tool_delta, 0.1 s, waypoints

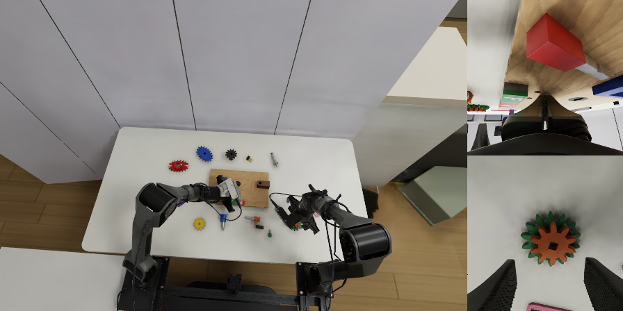R 270 1032 288, 0 100 -1, -54 1 84, 54. L 29 1060 409, 70 67 26, -33 -1 94, 0. Camera 1091, 1 87 49, 100 -1 0

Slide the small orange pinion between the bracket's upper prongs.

R504503518498502501501 L527489506503509499500
